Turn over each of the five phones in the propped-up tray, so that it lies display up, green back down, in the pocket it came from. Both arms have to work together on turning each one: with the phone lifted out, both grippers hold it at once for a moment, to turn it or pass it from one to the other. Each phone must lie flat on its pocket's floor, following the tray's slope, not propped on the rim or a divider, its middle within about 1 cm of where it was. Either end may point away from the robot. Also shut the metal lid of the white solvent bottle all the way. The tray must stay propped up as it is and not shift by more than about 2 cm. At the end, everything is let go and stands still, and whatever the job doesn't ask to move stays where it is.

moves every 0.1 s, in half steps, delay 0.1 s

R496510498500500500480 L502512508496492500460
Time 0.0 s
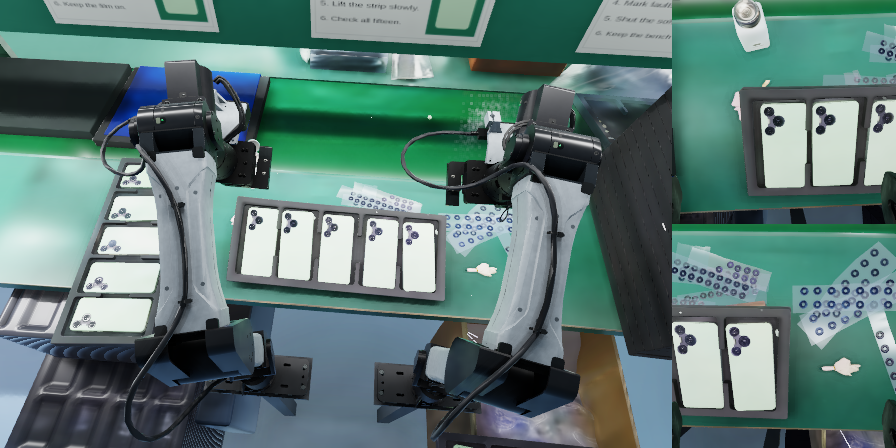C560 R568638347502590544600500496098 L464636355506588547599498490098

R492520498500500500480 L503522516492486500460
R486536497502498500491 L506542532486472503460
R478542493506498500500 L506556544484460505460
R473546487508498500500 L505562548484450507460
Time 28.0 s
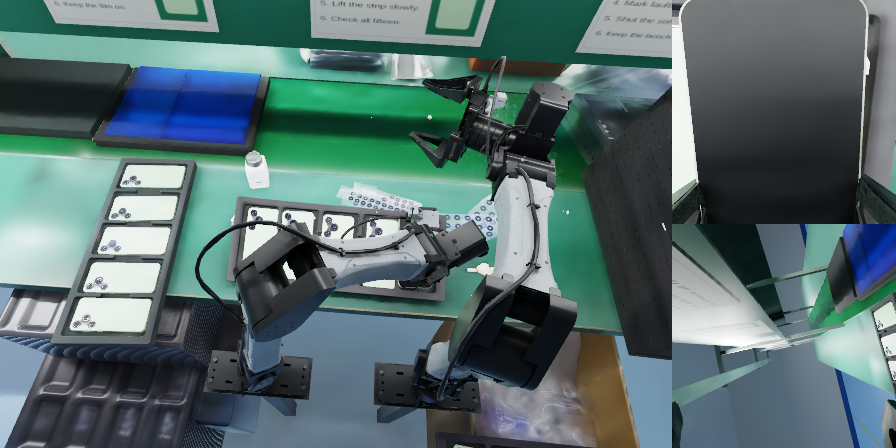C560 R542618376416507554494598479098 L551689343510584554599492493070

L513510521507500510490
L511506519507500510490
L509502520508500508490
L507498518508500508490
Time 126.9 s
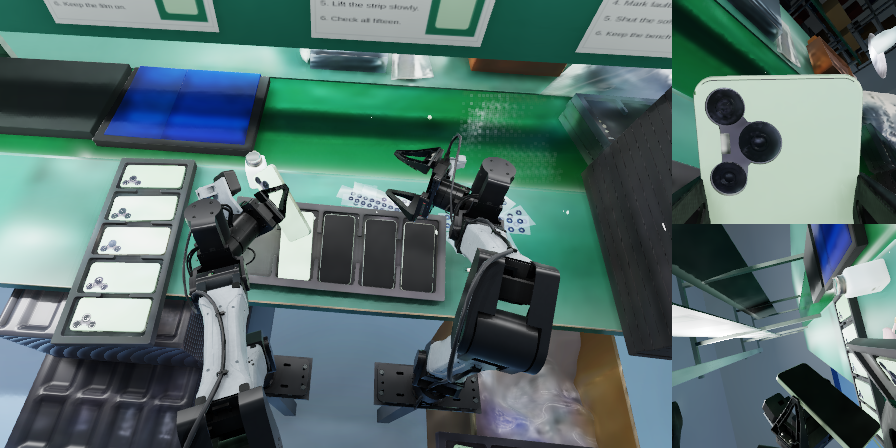C560 R535655370413506549495598478098 L477661362545522587562423488070

L567446510492538458490
L565436513494538460490
L565438513492540462490
L567442512490540464490
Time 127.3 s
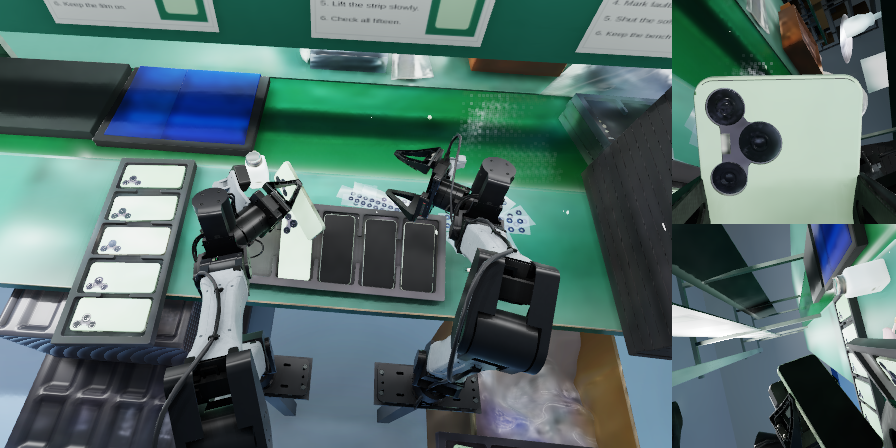C560 R535655370413506549495598478098 L486661365561520577541409490070

L569446512488542467490
L569448512486542467490
L567452512484544469490
L567454512482544471490
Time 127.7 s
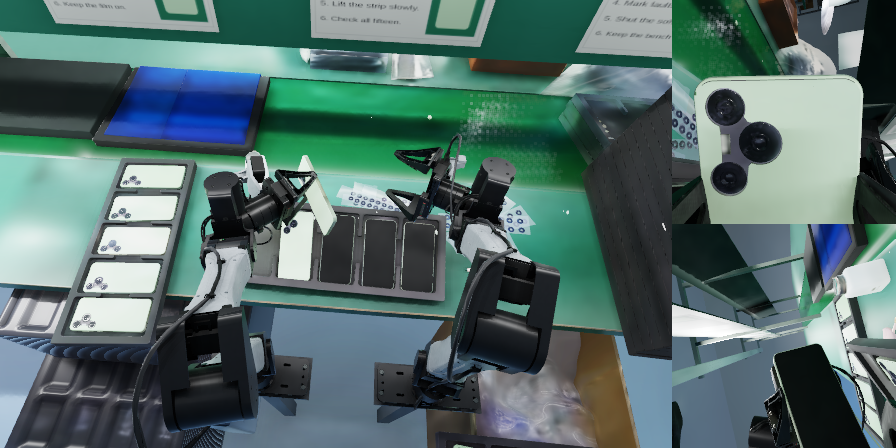C560 R535655370413506549495598478098 L495660367576516563523403498070

L569456512483544473490
L571456510485546473490
R480496497500494500500 L565460509487542477490
R464496494500488500500 L554464505487538481490
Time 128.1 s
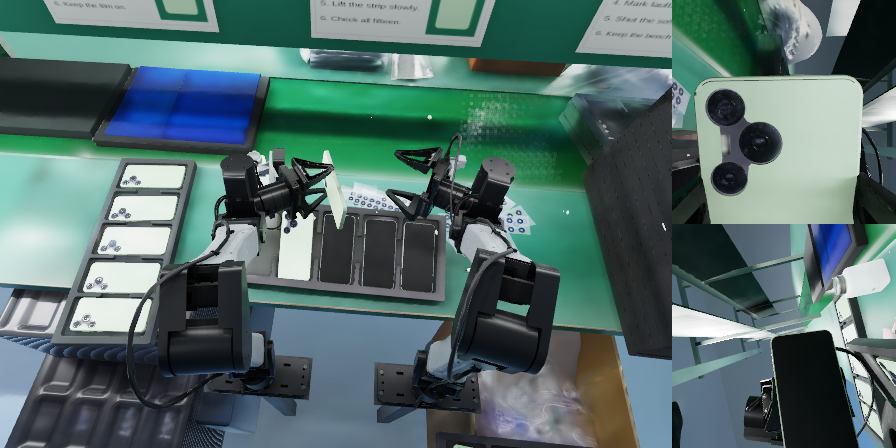C560 R535655370413506549495598478098 L505660370588512546509401510070

R456492492500486500500 L544464504491532486490
R456492492500486500500 L536460504499526488490
R462490494500488500500 L532462504503524490490
R468490496502490500500 L528466505504524492490
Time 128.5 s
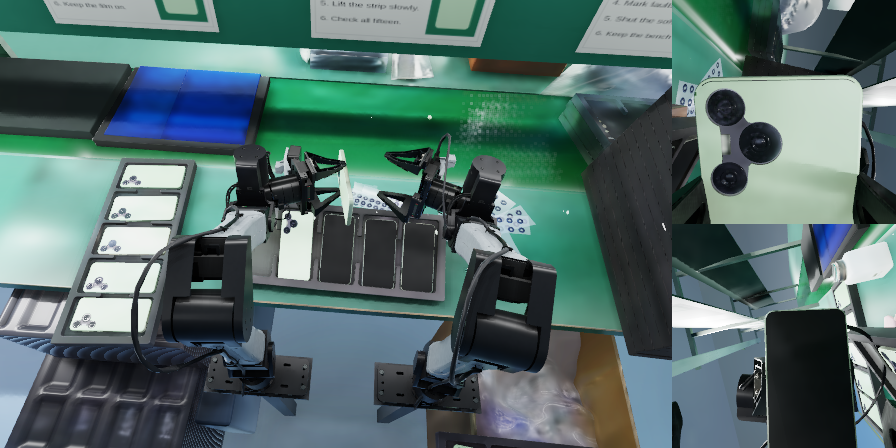C560 R530655369410506544496597477098 L511660372593510535503402519070

R470488498502492498500 L526468505504522494490
R474488497502492498500 L524466503506520494490
R476488499504494498500 L524466501508518494490
R484484501508496498500 L524468503508520494490
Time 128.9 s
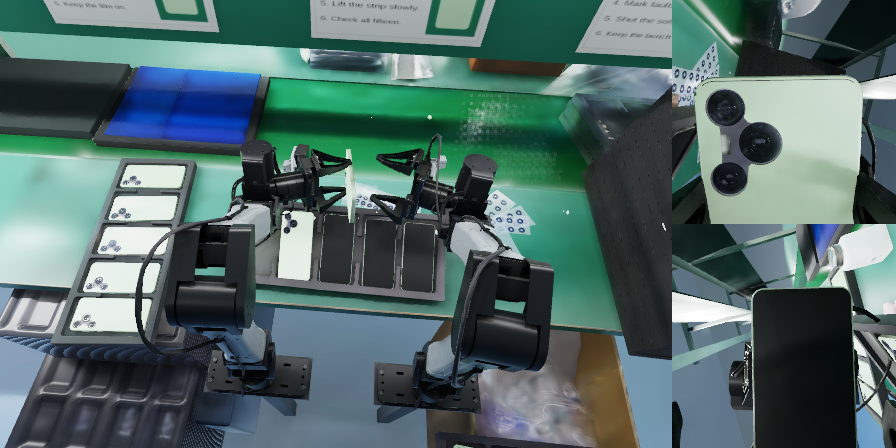C560 R527656368409507540497597474098 L514661372595508529501403524070

R488484503508498498500 L524468505506520494490
R492484502508498498500 L520468505508518496490
R492484502508498498500 L514466501512514495490
R492484502508498498500 L510466499514512497490
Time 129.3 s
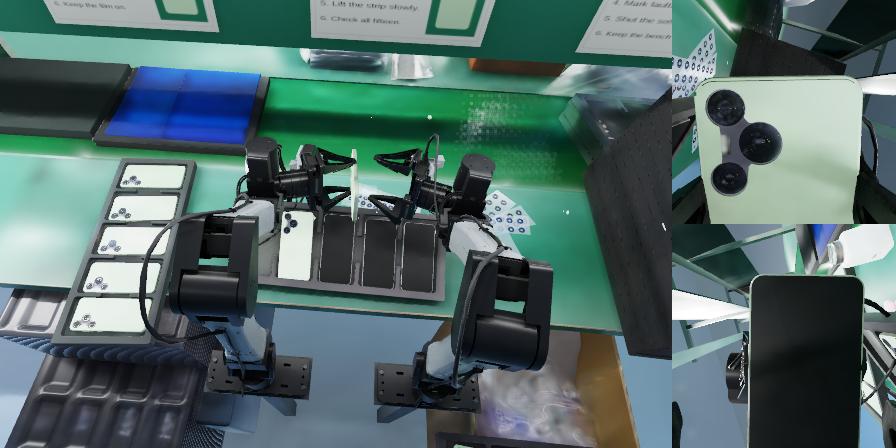C560 R526656368408507539497597475098 L516661373597507524500404528070

R492484502508498498500 L508468500514510497490
R494486502506500500500 L508470500514510497490
R496492502 L508470500514510497490
R498494500 L508474500512508499490
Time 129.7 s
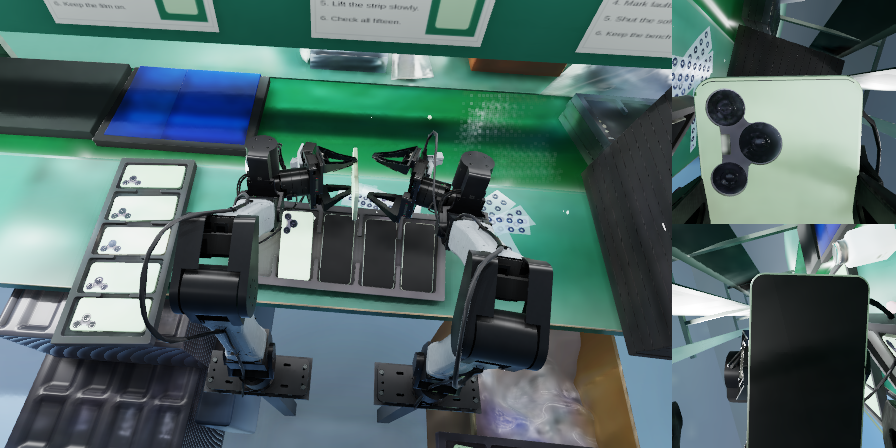C560 R525654368408507538498597478098 L517659373597506523500403526070

L504486500508506500490
L502494500
hold
hold
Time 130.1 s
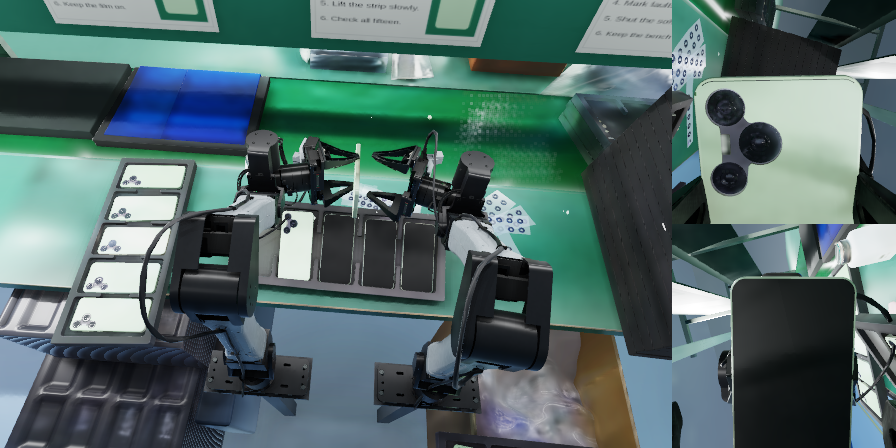C560 R525654368408506539498597478098 L518657373598505520500403523070

hold
hold
hold
hold
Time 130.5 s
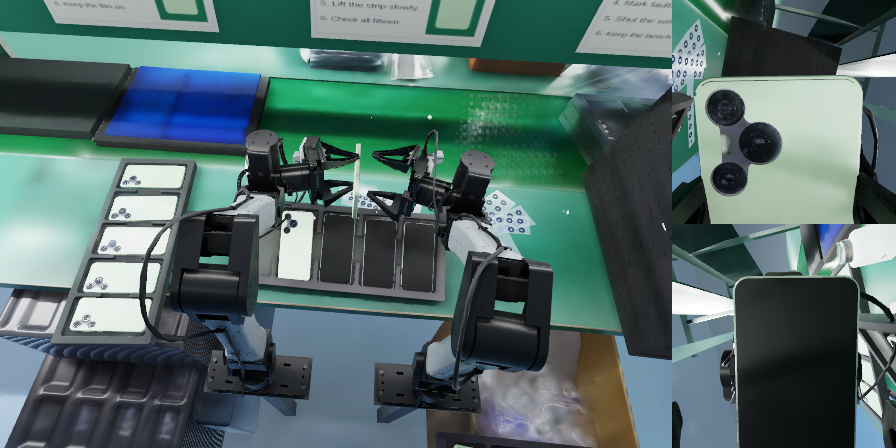C560 R525653368408506539497597478098 L518657373598505520500402522070

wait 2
R488506495500492500500
R477510491500486500500
R473510489500482500500
R482512493500486500500
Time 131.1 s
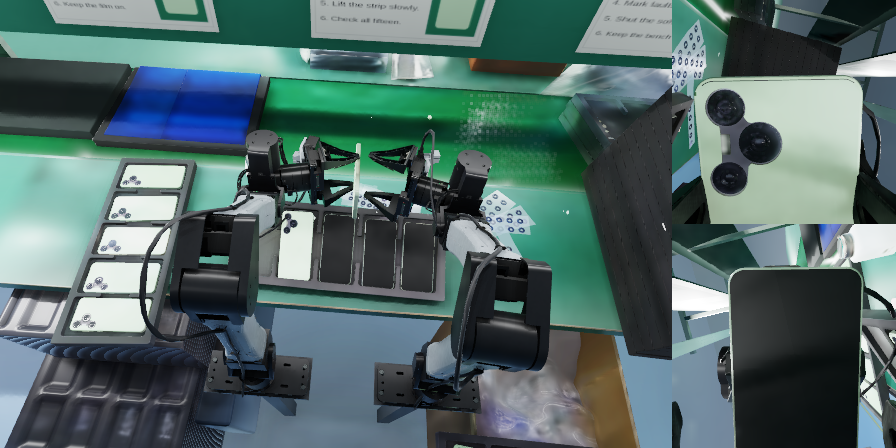C560 R523653367407506536498598478098 L518657373598505520500402522070

R484510495500488500500
R484508497500488500500
R484508497500488500500
R484508497500488500500
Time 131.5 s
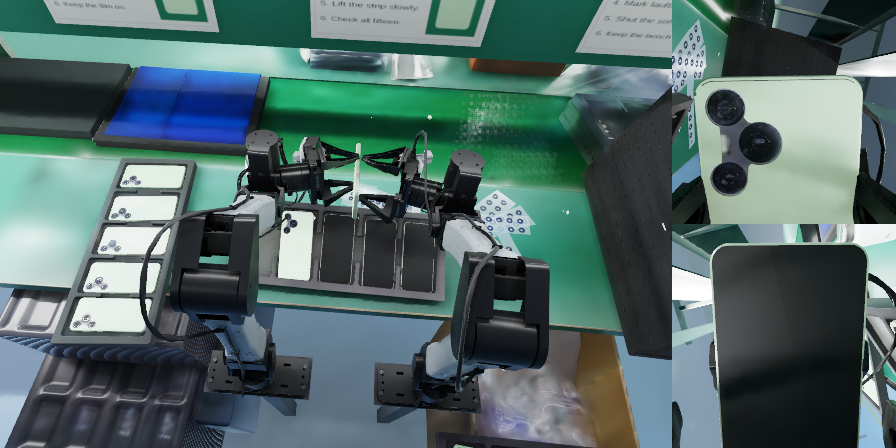C560 R520654366405506532499598478098 L518657373598505520500402522070

R486506499500490500500
R488506501500492500500
R494506502500494502500
R498506504
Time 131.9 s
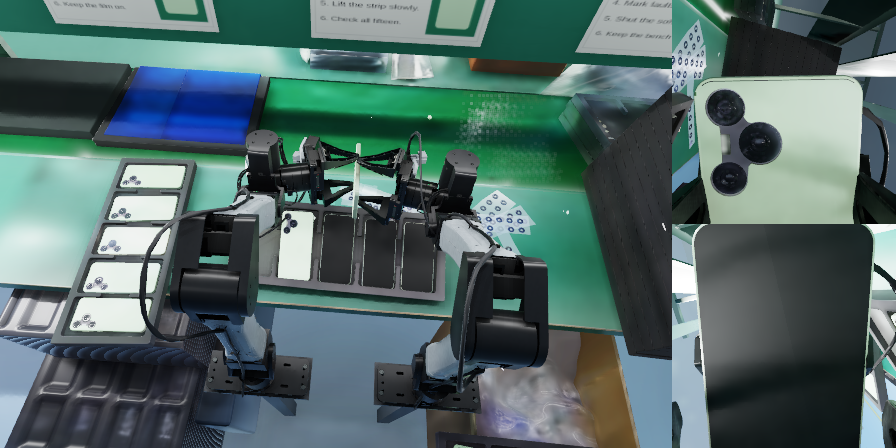C560 R518654365405506529500598479098 L518657373598505520500402522070

R498508504496496500500
R498514502492494500500
R498510502494494500500
hold
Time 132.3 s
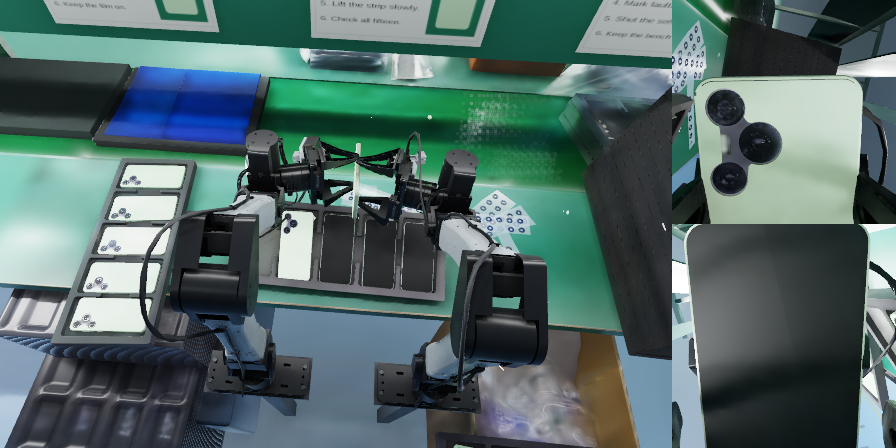C560 R518655365404506529500597477098 L518657373598505520500402522070

hold
hold
hold
hold
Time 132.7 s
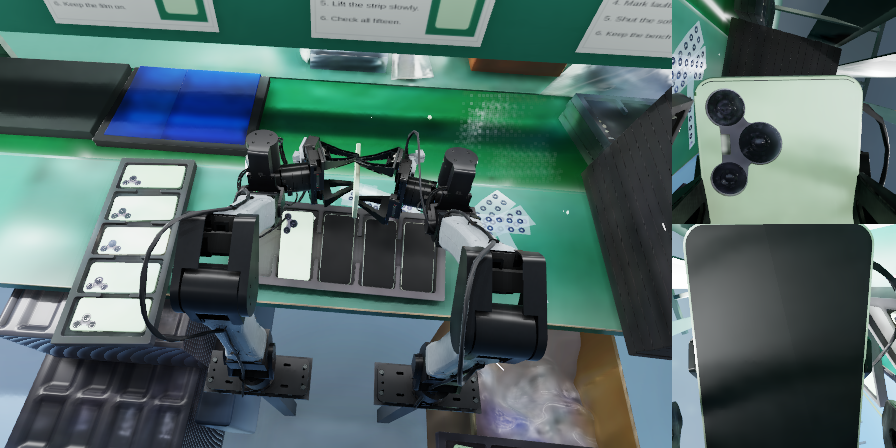C560 R517654365404506527500598478098 L518657373598505520500402522070

R500500502500500500462
R502500502500502500462
R500500500500502500483
R502500500500502500491
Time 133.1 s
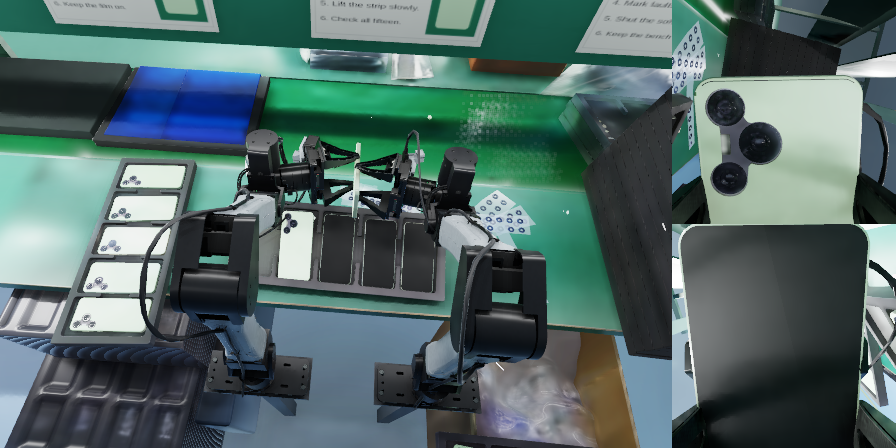C560 R517655365404506527500597478070 L518657373598505520500402522070

R502500500500502500491
R502500500500502500491
hold
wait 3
L500502498498500500528
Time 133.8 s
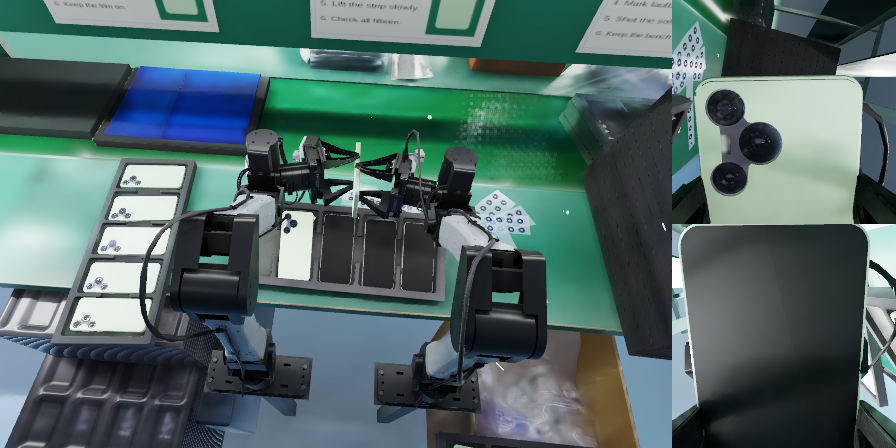C560 R517654366404506527500598478070 L518656373598505520500402521070

L500502498498500500528
L500502498498500500518
hold
hold
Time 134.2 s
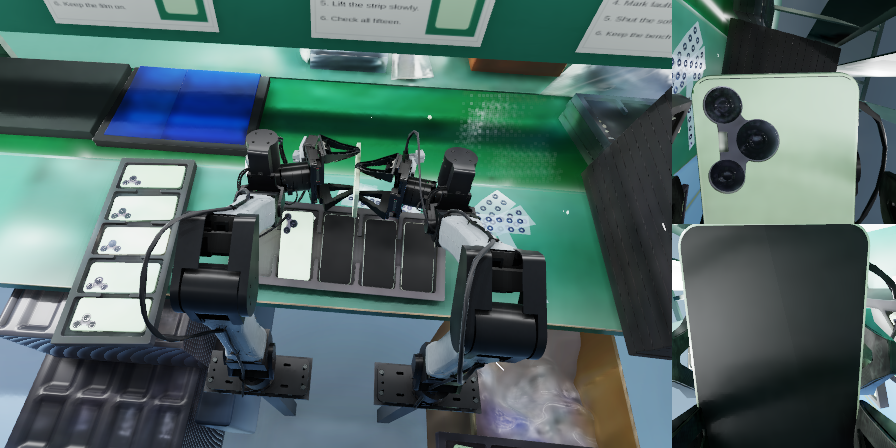C560 R517655366404506527500597477070 L518656373598505520500402521097

hold
R506498502 L484500507498496500500
R512498503502502500490 L469500516500490500500
R510498501500508498490 L451490523496484500500
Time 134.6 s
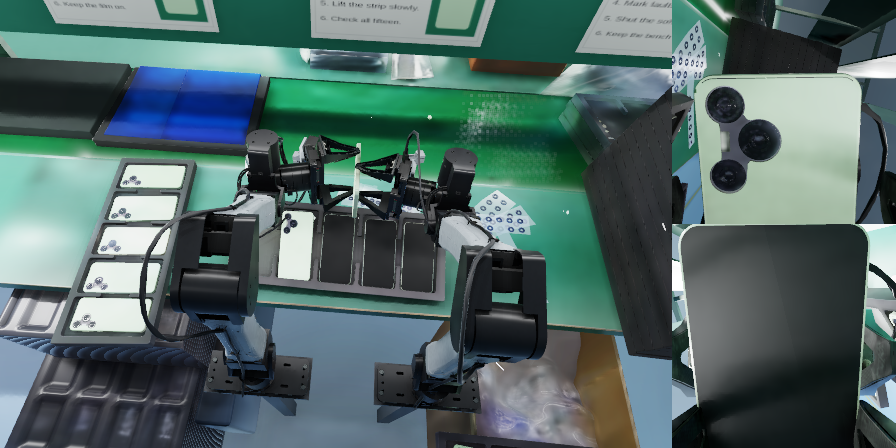C560 R517655366404506527500597477070 L517657373598505520500403523097

R510498501500512498490 L431480528492478500500
R508498500500518494490 L427458526492478500500
R508498500500522492490 L427432524500478500500
R506496502501524490490 L433422520506480500500
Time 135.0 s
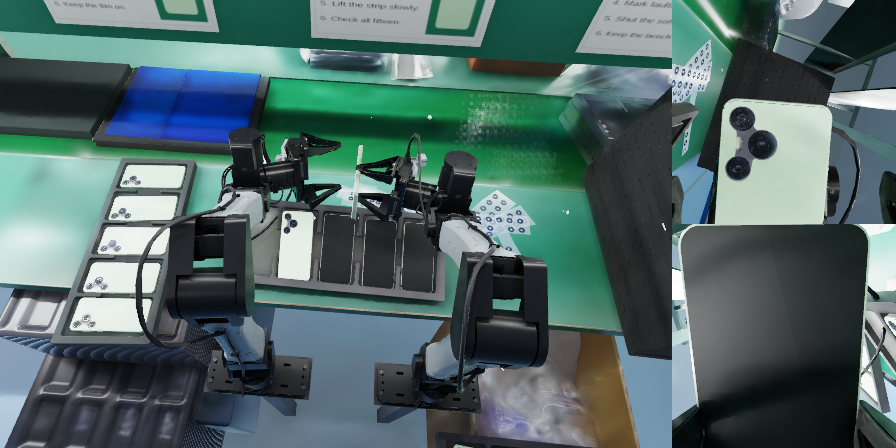C560 R518655365406508532500597475070 L508656377595508530497406533097

R496500500503526486490 L437420515508480502500
R488506499503528480490 L439422513504482500500
R480508495505528478490 L441422513508482502500
R472510495506526472490 L441418513510482501500
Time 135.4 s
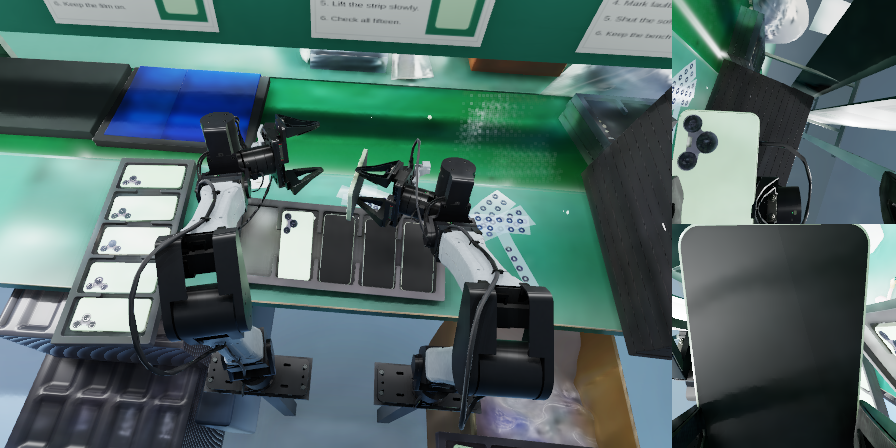C560 R517656364411515544503596472070 L498646380591508540494406534097

R464516496504524468490 L440416509510482501500
R462520496504522466490 L442418509510484501500
R458520498506516464490 L444416507510484503500
R456518498506514460490 L446416507510484503500
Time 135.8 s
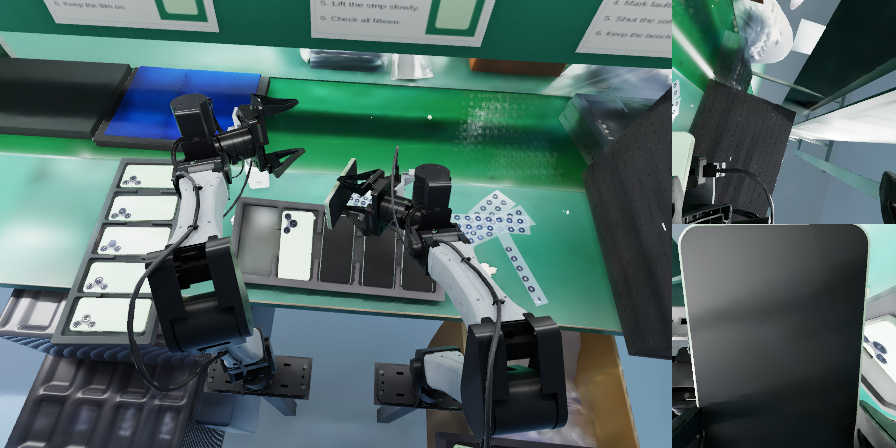C560 R509660360418530550514594468070 L489635383587508548491406532097

R454512500508510462490 L448416505514486505500
R450494507516506459490 L448414503516484505500
R447486511518504459490 L446414503516484505500
R455486514516502465490 L456428500512488505500
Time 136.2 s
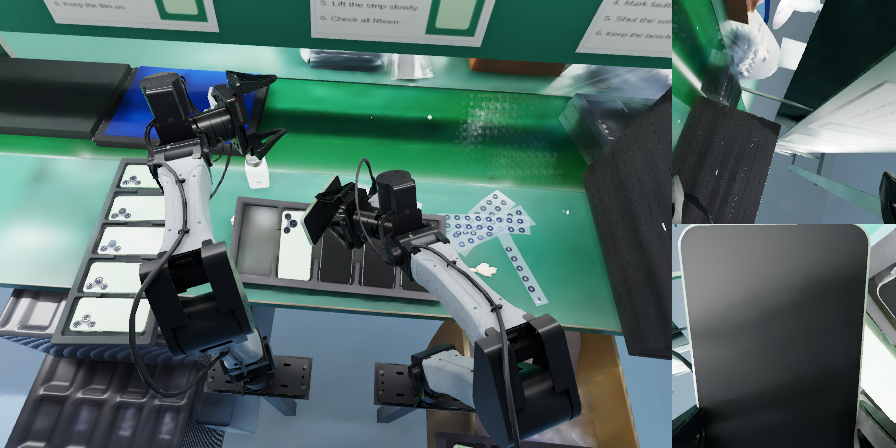C560 R500667355427548549533587464070 L481623385583507555490404528097

R453500515514500459490 L460434500510488503500
R446510509512498453490 L462440502510490505500
R438510507513496449490 L464452502508490504500
R439508511517496449490 L470464506508492504500
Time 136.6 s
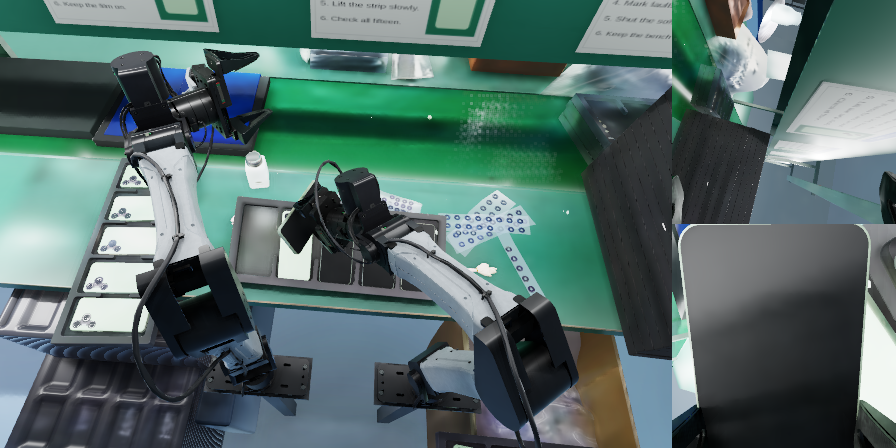C560 R490671352437563545553578466070 L475612385580506560490403523097

R447508515519496449490 L478486505504494502500
R451510515521496447490 L484494507
R453510515523494447490 L486498507
R455508516525494449490 L486500507
